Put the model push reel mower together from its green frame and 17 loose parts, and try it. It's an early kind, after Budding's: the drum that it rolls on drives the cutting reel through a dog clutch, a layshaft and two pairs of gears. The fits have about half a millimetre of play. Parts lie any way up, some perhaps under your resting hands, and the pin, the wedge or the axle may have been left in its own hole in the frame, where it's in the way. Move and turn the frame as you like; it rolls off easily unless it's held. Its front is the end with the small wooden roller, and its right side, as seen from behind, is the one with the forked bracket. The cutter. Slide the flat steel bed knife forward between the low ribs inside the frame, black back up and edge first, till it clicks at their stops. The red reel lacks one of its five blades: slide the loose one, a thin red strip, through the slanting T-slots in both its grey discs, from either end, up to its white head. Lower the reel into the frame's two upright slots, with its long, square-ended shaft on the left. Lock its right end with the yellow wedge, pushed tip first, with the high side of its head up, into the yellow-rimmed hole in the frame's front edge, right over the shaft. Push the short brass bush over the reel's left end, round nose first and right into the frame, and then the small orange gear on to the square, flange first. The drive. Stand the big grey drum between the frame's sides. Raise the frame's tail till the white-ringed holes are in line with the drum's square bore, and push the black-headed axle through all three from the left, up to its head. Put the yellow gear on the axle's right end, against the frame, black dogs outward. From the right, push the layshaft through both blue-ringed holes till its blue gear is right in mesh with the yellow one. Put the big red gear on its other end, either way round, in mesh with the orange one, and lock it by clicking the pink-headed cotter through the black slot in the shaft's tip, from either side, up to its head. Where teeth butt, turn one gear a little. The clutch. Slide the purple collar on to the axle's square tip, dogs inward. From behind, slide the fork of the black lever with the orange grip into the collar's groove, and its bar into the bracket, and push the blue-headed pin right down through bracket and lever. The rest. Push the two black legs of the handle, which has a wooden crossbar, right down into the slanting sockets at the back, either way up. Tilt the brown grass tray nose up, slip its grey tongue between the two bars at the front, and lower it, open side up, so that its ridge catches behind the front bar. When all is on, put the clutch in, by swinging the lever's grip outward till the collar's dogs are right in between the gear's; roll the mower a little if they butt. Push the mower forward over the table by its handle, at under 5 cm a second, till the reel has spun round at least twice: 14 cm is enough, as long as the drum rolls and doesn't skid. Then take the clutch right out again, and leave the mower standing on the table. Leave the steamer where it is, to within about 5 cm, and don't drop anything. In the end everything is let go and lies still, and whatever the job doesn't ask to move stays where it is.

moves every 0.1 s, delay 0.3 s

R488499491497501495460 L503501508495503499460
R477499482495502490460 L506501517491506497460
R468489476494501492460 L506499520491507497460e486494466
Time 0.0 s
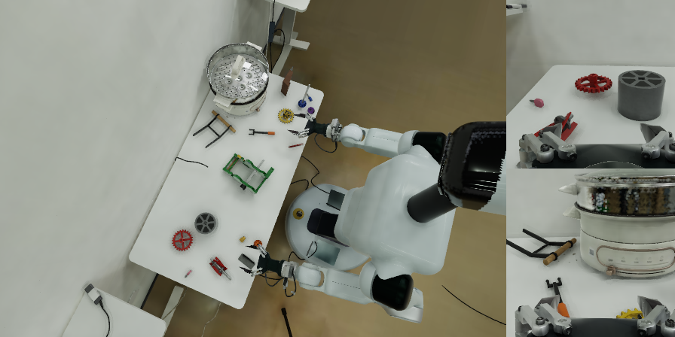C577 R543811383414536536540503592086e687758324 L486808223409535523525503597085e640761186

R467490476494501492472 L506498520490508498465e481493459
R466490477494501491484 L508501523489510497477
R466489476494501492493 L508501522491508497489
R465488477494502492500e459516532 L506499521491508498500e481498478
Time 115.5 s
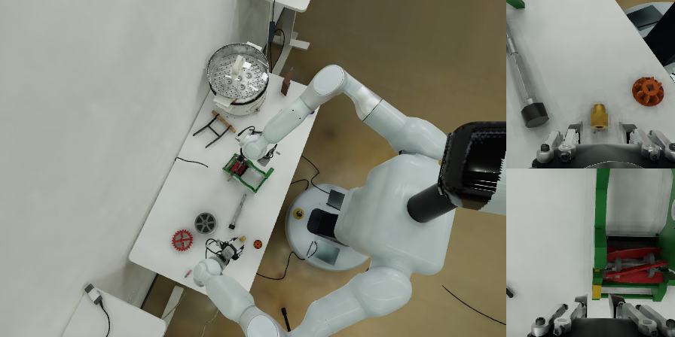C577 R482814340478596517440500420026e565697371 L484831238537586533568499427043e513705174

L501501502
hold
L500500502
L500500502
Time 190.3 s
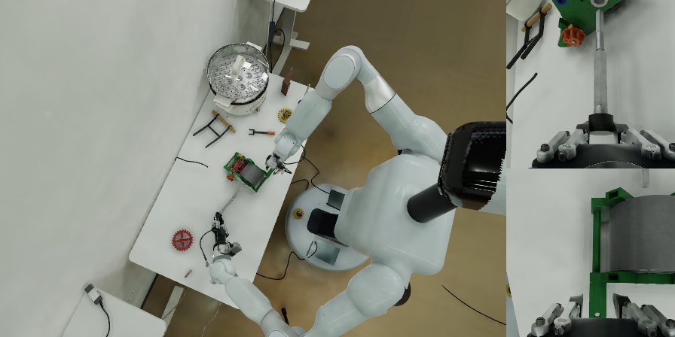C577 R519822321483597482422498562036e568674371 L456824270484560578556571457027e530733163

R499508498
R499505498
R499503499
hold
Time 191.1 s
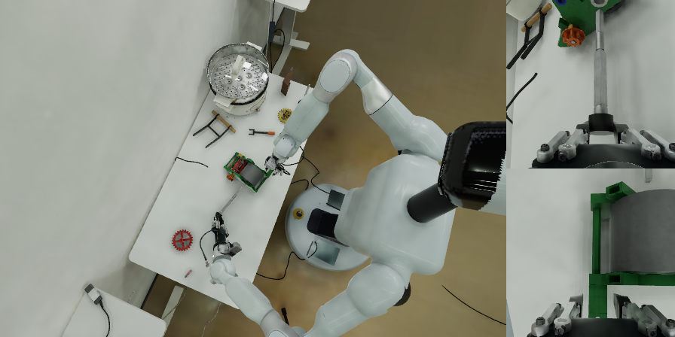C577 R519825320483597482422498562036e567677370 L456824270484560578556571457027e530733163

R500500499501499500464
R500500500500500500476
R500500500500500500482
R500500500500500500482
R500500500500500500482
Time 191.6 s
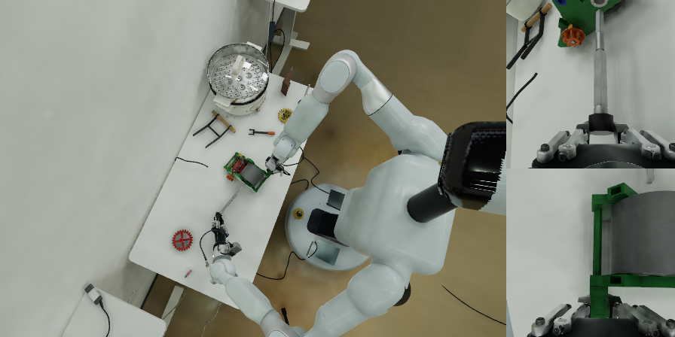C577 R519826320483597482421497562020e566677370 L456824270484560578556571457027e530733163

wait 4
R500499501 L500500503
R499498501 L501500505
R499498501499500499490 L501500505
R498497501 L501500503
R498498501 L501500502
hold
hold
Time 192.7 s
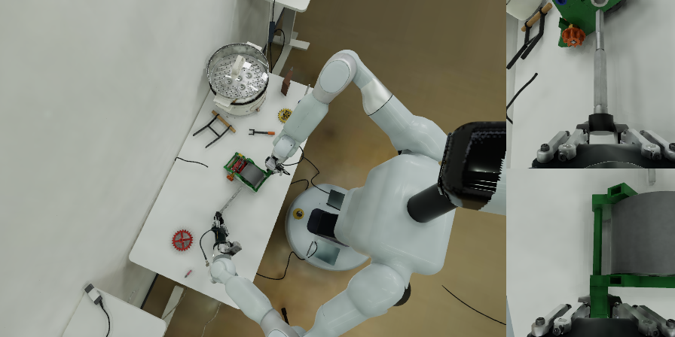C577 R519825320484597482421498562020e567676370 L456824271484560578556571457027e530733163

hold
hold
hold
hold
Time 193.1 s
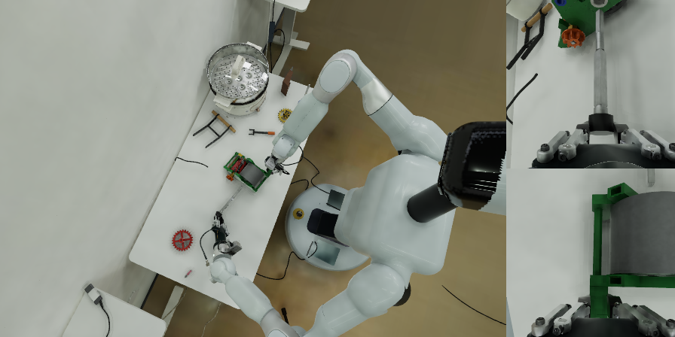C577 R519825320484597481421499562020e567676370 L456824271484560578556571457027e530733163

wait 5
L505499506
L508499511
L510499512
L509501509
L508501507501500500490
L507501506
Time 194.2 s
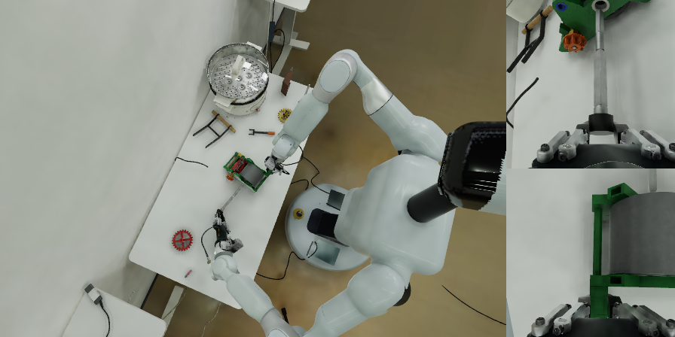C577 R518825320484597481421498562020e567676370 L458824275484560578556571457027e530733163

L504501503
L503500503
L503500503
L504500505
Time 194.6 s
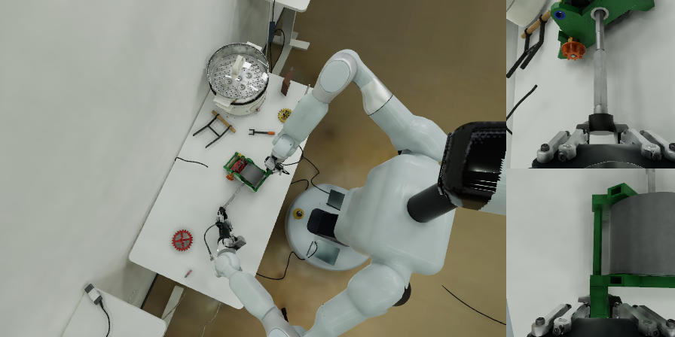C577 R518825320484597481421498562020e567676370 L461824277484560578556571457027e531734163

L505501506
L504501504
L503501501
hold
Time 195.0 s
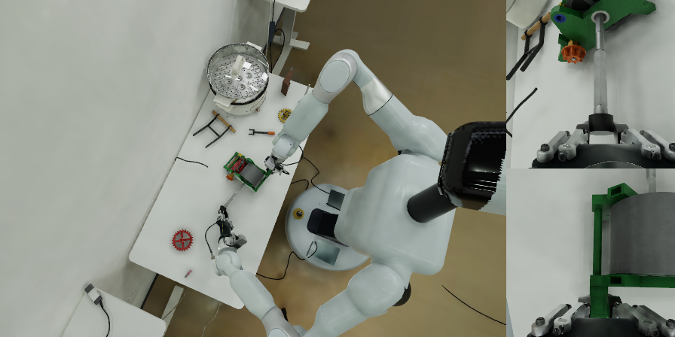C577 R518825320484597481421499562020e567676370 L462824279483560578556571457027e531734164

hold
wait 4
L505500506500499501490
L510500512501499502490
L516500517
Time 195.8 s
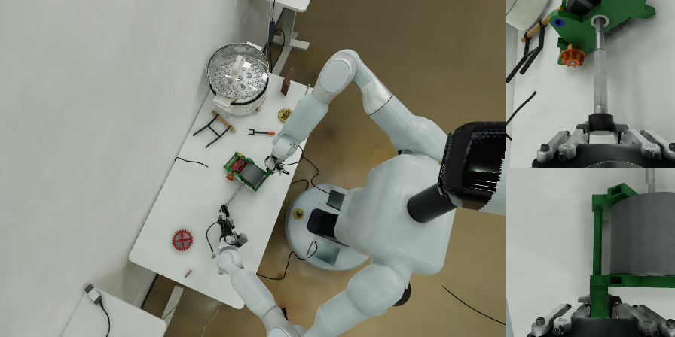C577 R518825320484597481421498562020e567676370 L462824279484560579556571457027e531734164

L516501517502500501490
L516500517
L515500515502500501490
L511499514
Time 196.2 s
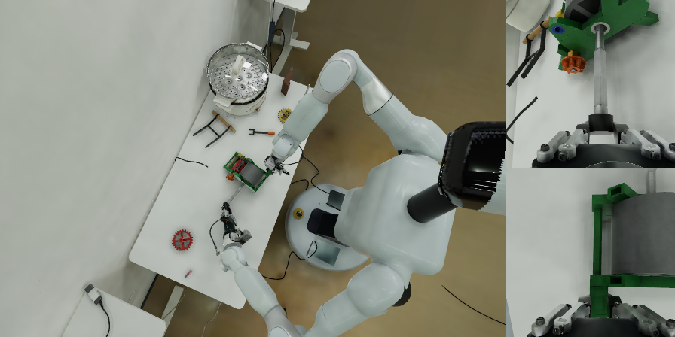C577 R518825320484597481421498562020e567676370 L467824285481558579554574460027e532735164

L511500512
L509500510
L508500509
L505500506
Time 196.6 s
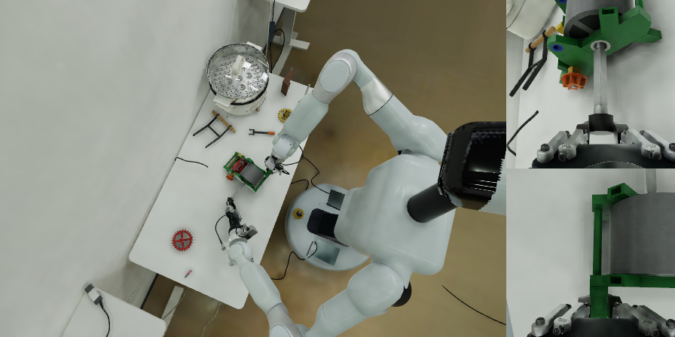C577 R518825320484597481421498562020e567676370 L471824290480556580553575461027e532737164

L505500505
L506500507
L508500509
L510500510
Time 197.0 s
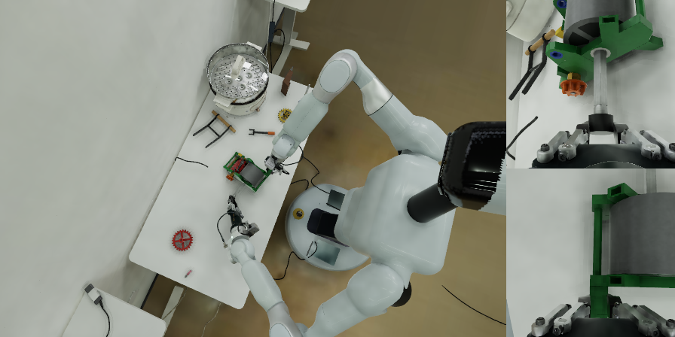C577 R518825320484597481421498562020e567676370 L471824291479557580554575461027e532737165

L511499510
L513499511
L512499510501503498490
L512499510501503498490
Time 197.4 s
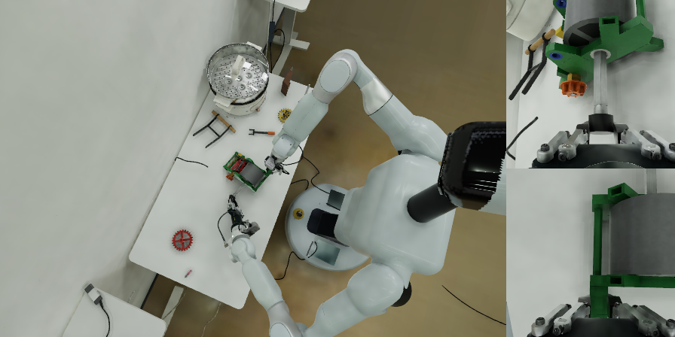C577 R518825320483597481421498562020e567676370 L472824291478557579553575461027e532738165

L512499510501503498490
L512499509501502499490
L511499509501502499490e503506502
L512499509502503499490
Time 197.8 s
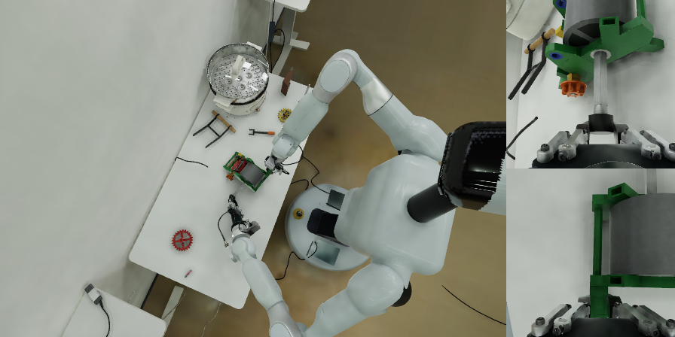C577 R518825320484597482421498562020e567676370 L472824292478557579554575461027e533738165

L511499509502503498490
L511499509501503498490
L511499509
L511499509
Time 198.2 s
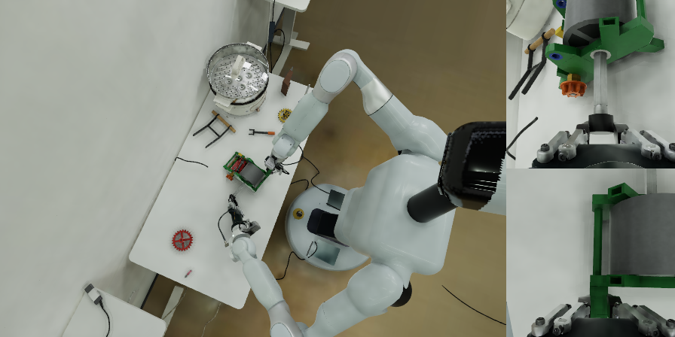C577 R518825320484597482421498562020e567676370 L472824292478557579554575461027e533738165

L511499509
L511499509
L511499509
L509499509
L508498508500502499490
L508499508502502502490
L508499509505502505490
L508500508505502503490
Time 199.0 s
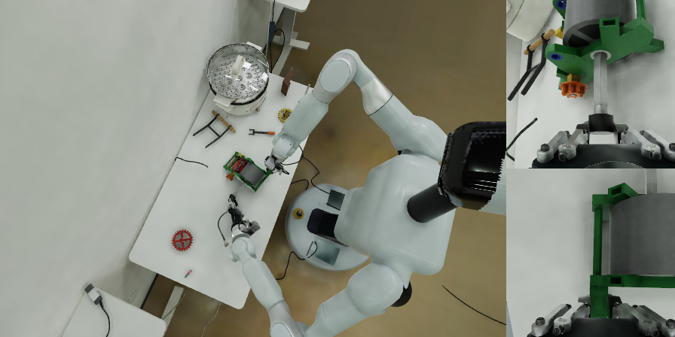C577 R518825320484597482421498562020e567676370 L472824292478557579553575460027e533739165

L506500506503501502490
L505500505500501498490
L505500504497501494490
L505499505495501493490
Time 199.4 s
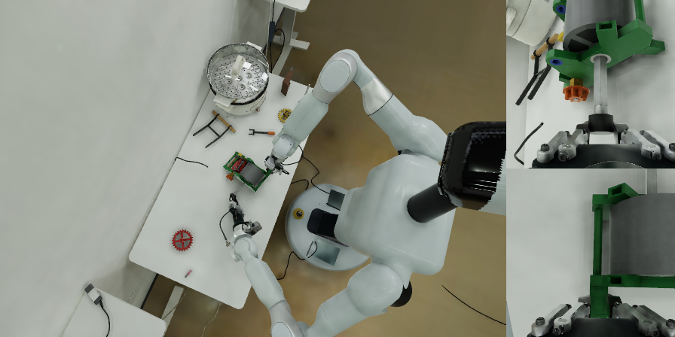C577 R518825320484597481421498562020e567676370 L472824293476553581549579463028e533739165

L505498505495501494490
L505498505496502494490
L505498504496502493490
L505498504500501498490
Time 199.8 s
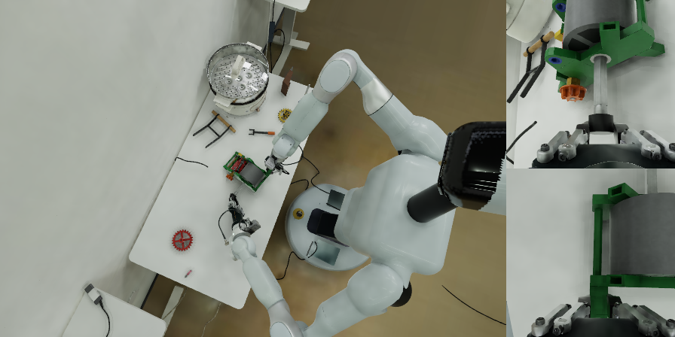C577 R518825320484597481421498562020e567676370 L473824293480560578555573459027e532739166

L504498505504501503490
L505499504505501504490
L504499504504501504490
L504500503503501502490
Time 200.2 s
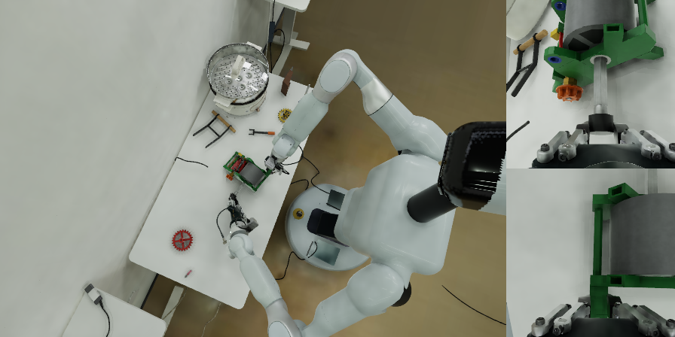C577 R518825321483597482421498562020e567676370 L473824293481560578556571458028e532738166

L504500503
L503500502
L503499502
L503499502
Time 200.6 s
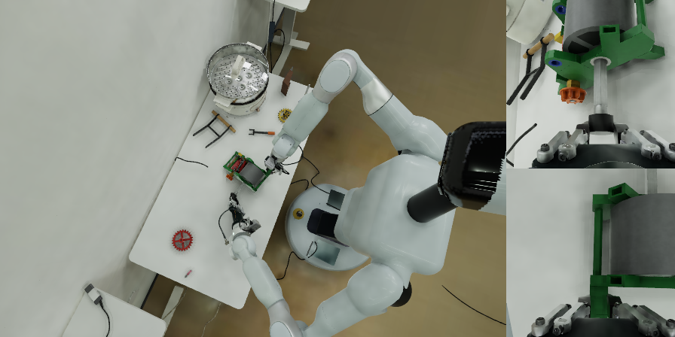C577 R518825320483597482421498562020e567676370 L473824294480557579554574460028e533739166

L503499502
L503499502
L503500502
L502500502
L502500502
L502500501
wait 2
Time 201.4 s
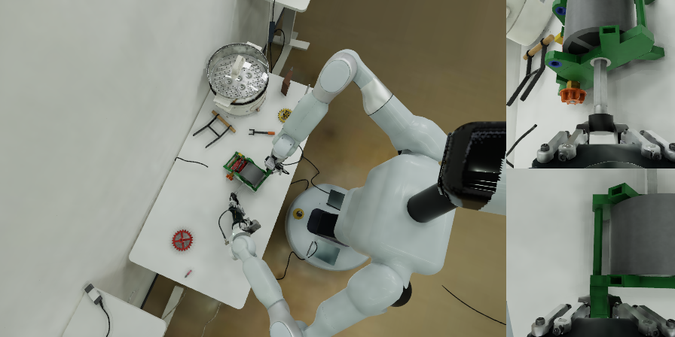C577 R518825320484597481421498562020e567676370 L473824294480557580553574460027e533739166

hold
L501500501500500500514
L501500501500500500513
L500500501500500500511
L493501494
L493501494
L494501496
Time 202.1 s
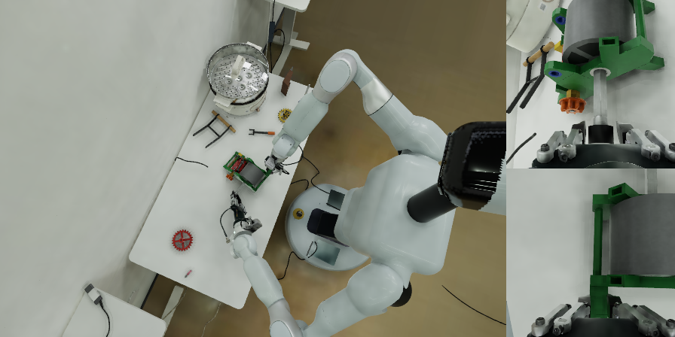C577 R518825320484597481421498562020e567676370 L476823296482556581553574460039e533739166

L496501498
L497500499
hold
L495499495
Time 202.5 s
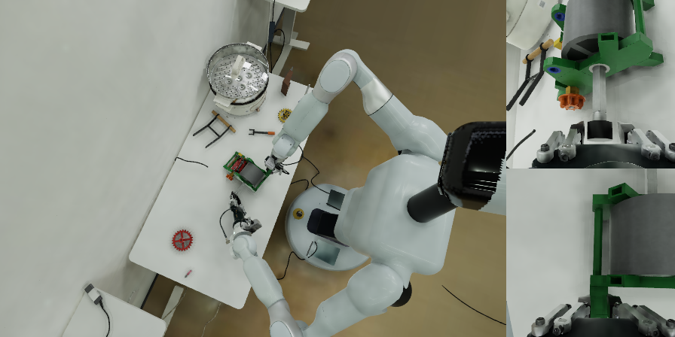C577 R518825320484597481421498562020e567676370 L475824295481557580554574460039e533739166

L493500492
L493500492
L497499495497501493500
L499498497495502486500
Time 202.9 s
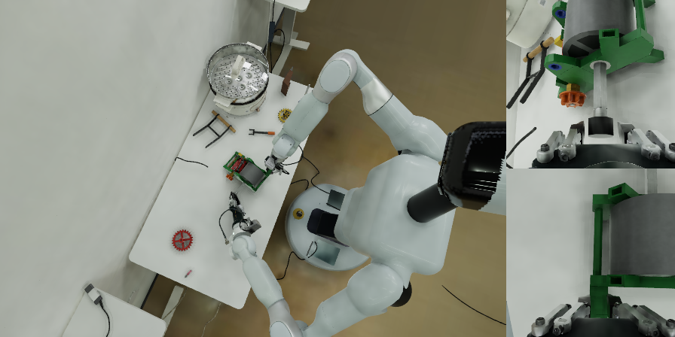C577 R518825320484597481421498562020e567676370 L473824293481557580553574460039e532738166

L495494499494503486500
L496495500494503485500
L495495500494503484500
L495496498494503485500
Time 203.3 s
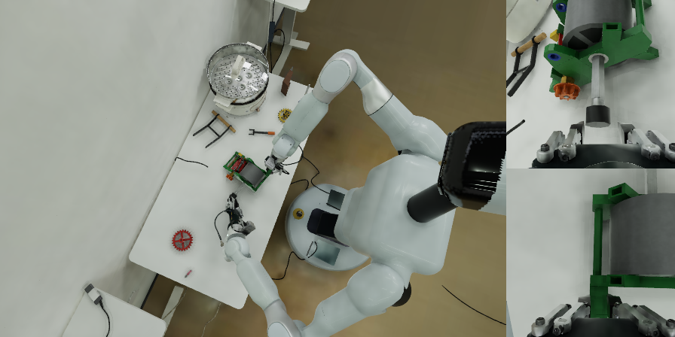C577 R518825320484597481421498562020e567676370 L473824291493565576564561453039e529737168

L494497498494502485500
L495498498493502484500
L494499499493503485500
L494499498494503485500
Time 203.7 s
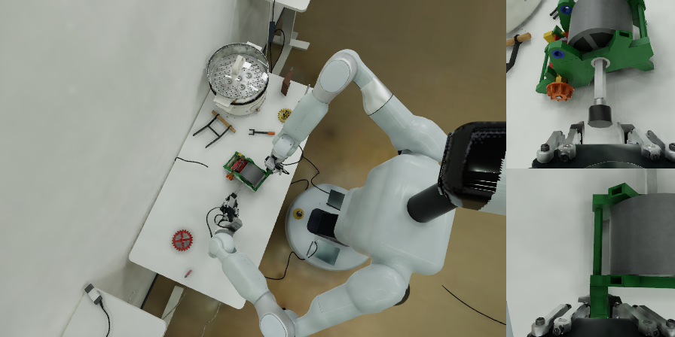C577 R518825320484597481421498562020e567676370 L473823290513571569574539446039e523736177

L494501497493502484500e487503543
L494502496493501484500
L494499500497500491500
L493501499
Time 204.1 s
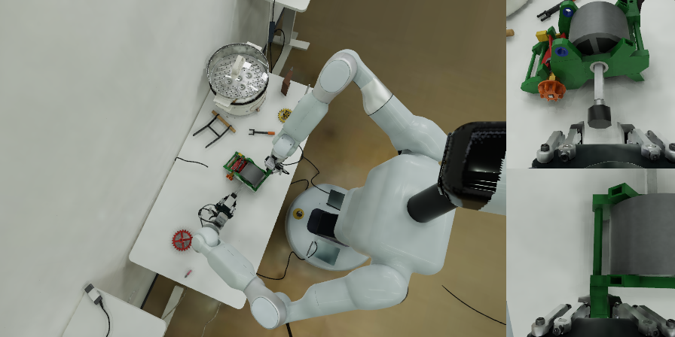C577 R518825320484597481421498562020e567676370 L474823289537572559578511438039e517735192

L497501498
hold
L501499502
L501499502
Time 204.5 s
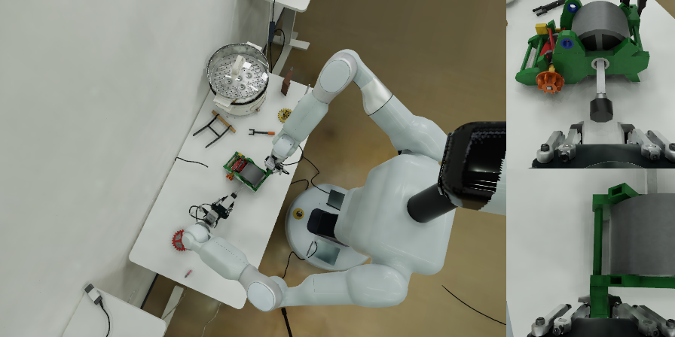C577 R518825320484597481421498562020e567676370 L472823288540571558579506438039e515736200

hold
hold
hold
L501500500500500500461
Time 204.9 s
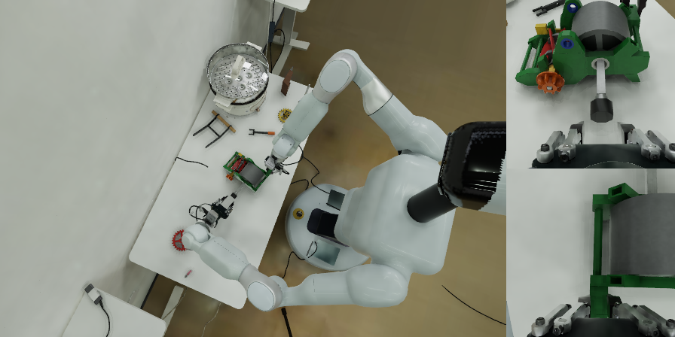C577 R518825320484597481421498562020e567676370 L472823289540571558578506438039e515736200

L501500500500500500461
L500500500500500500474
L499501499500500500493
hold
hold
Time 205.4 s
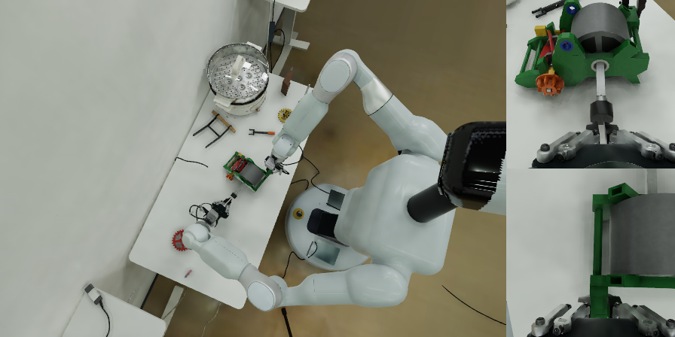C577 R518825320484597481421498562020e567676370 L472822289540571558578507438000e515736200

hold
L503500503
L505500506
L507500508
L508502508
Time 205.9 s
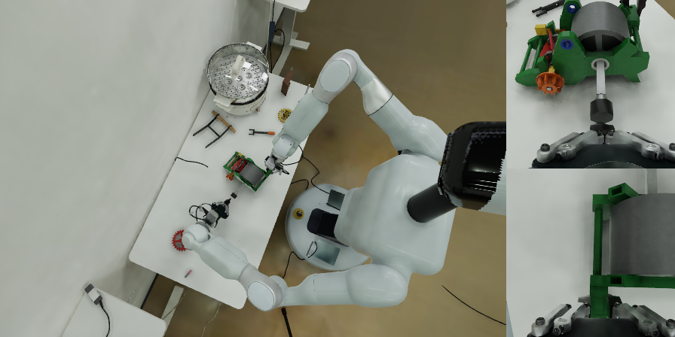C577 R518825320484597481421498562020e567676370 L472823289540571558578507438000e515736200

L511502511
L515501515e499497498
L519500519e498497499
L523499522501503499500
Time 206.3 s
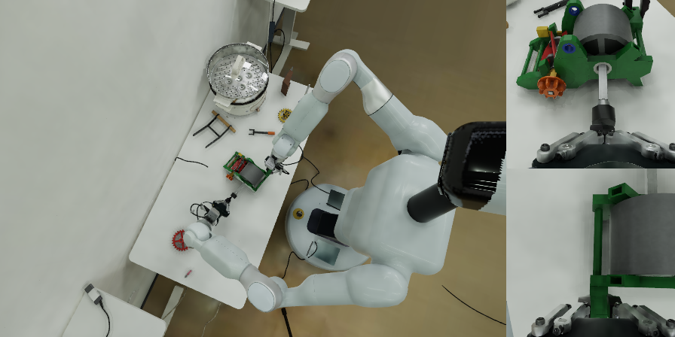C577 R518825320484597481421498562020e567676370 L473823291538572558579507439000e515736199

L525497525502503499500
R499499498 L527497527502504498500
R498499496 L529498527503505498500
R498499495 L500500500500500500500
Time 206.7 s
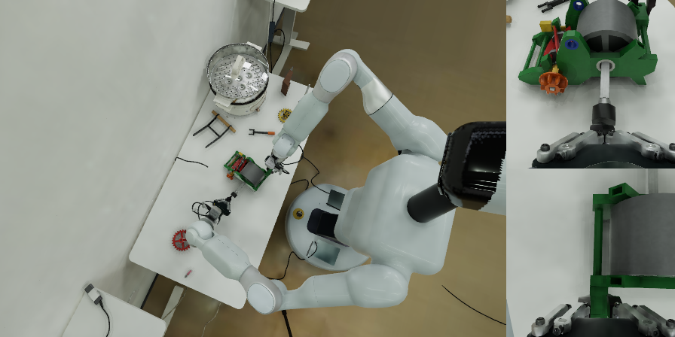C577 R519825322484597482422498562020e567676370 L473823293535573558581507442000e514734198

R498499496 L500500500
R498499495 L500500499
R498499495
R498499496
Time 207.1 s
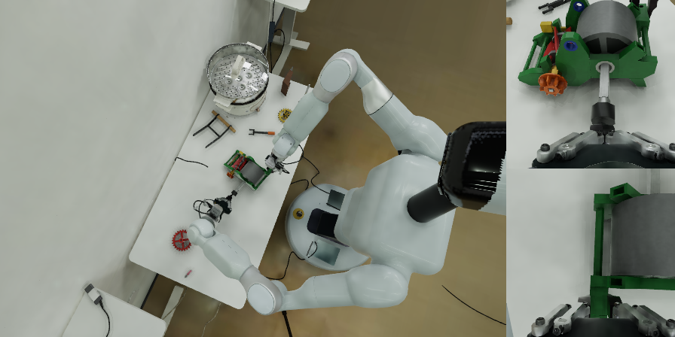C577 R519825322484597483422498562020e567676370 L474823293535573558581507441000e514734198

R498499496
R498499496
R498499496 L503500501501505499500
R498499496 L506499503501509498500
R498499496 L507499509501505499500
R498499496 L510499514
R498499496 L514499519
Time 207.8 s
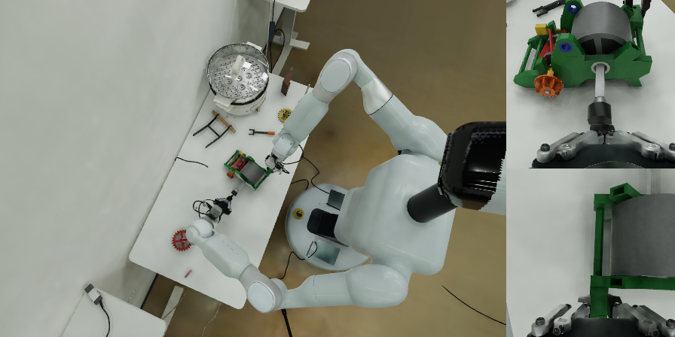C577 R519825322484597482422498562020e567676370 L474823293540573556577506436000e514734200

R498499496 L518499522
R499499495 L522498524502502498500
R499499495 L526498526502503498500e498499505
R499499495 L528498528503504498500e498498506
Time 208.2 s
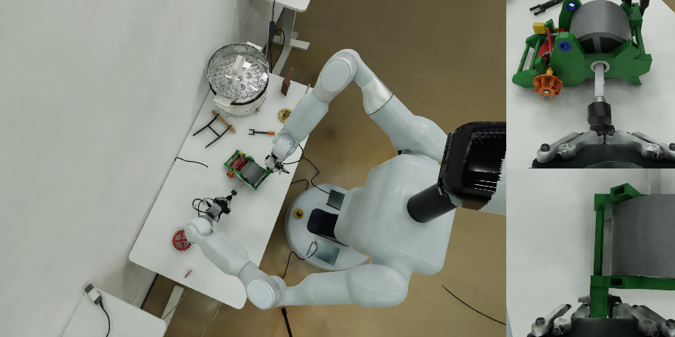C577 R519825322484597483422498562020e567676370 L473823294538574555578506438000e513734201

R498499495 L531498529503505498500
R498499495 L533497530503505497500
R498499495 L535497531503505497500
R498499495 L537497533504506497500
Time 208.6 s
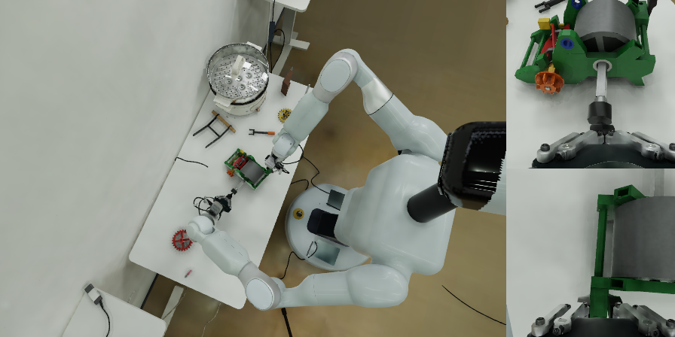C577 R519825322484597483422498562021e567676370 L474824295536575556579507440000e513733201

R497499494 L539498534504506497500
R497499494 L539498534504506497500
R497499495 L535499528503506497500
R495500494 L500500500500500500500
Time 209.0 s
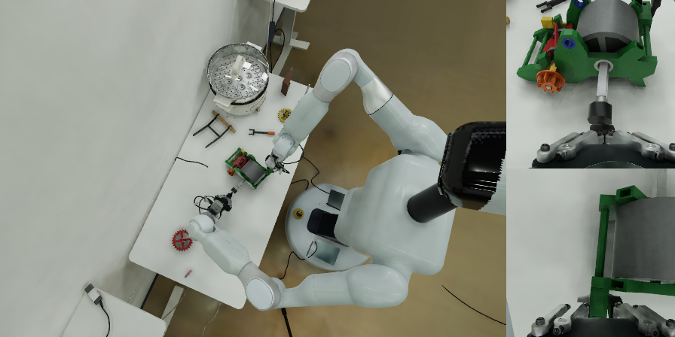C577 R520825322484597483422499562021e567676370 L476823298537574556579507439000e513733201

R497499495 L500500500
R498499496 L489500491
R498499496
R498499496
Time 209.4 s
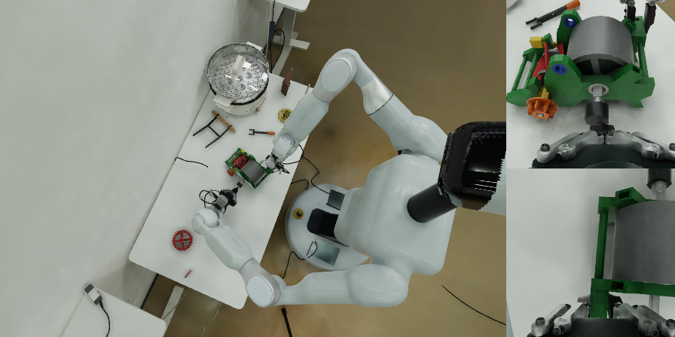C577 R519825322484597482422498562021e567676370 L477823299537574556579507439000e513733202

R498499496
R499499497
hold
hold
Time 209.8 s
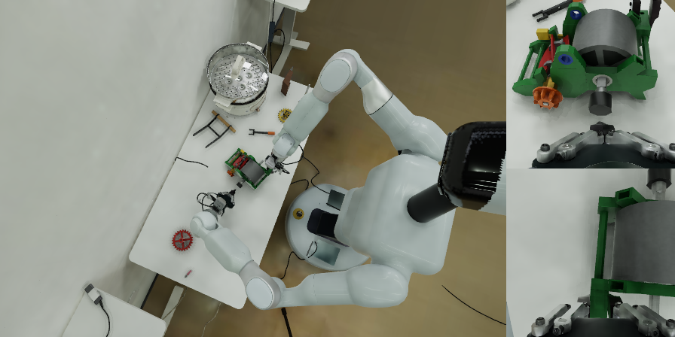C577 R519825321484597482422499562021e567676370 L477823300537574556579507439000e513733201

hold
L501500502502506498500
L502499503504511496500
L501499508502505497500
L501501508
L505500508
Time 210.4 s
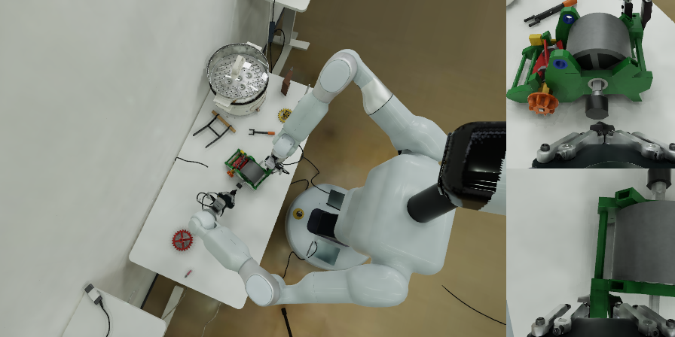C577 R519825321484597482422499562021e567676370 L480823300545571554572507431000e513733205

L508500508
L509501508
L512501510e498496498
L514500512e498495500
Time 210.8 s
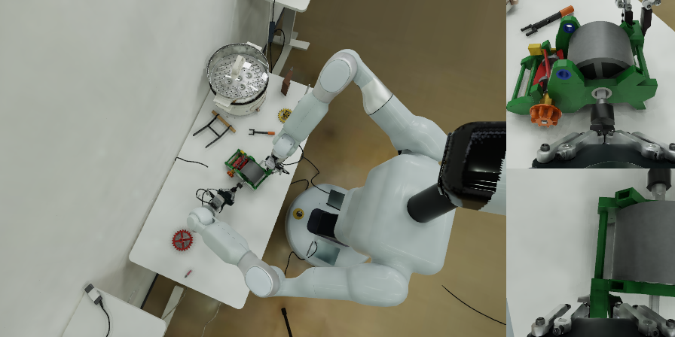C577 R519825321484597482422499562021e567676370 L480822303544571554573506432000e512733209

L516499513
L516498515
L518498516
L510500509
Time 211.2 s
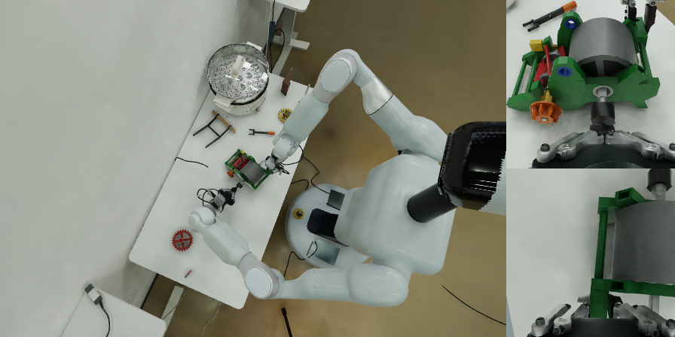C577 R519825321484597482421499562021e567676370 L481823305544572554574506433000e512732208

L508500507
L506500505
L506500505
L506500505
